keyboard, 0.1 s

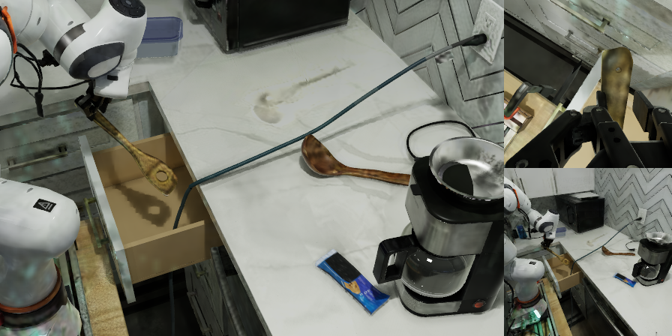R -344 880 1078, -37 90 23, 58 3 81, 32. Camera 940, 0 70 71, 100 0 0

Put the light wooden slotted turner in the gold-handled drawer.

> d3 f8 s2 q1 x32
